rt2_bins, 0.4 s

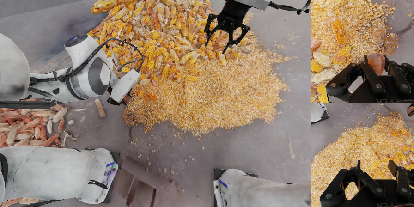R 490 -140 269, -49 23 -84, 42 91 0, 66. L 305 217 93, -8 -19 -98, -91 42 0, 37. Camera 74 3 703, 35 11 -93, 14 -99 -7

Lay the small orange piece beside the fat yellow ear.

0 128 128 128 128 128 128 63 133 138 128 128 129 120 254
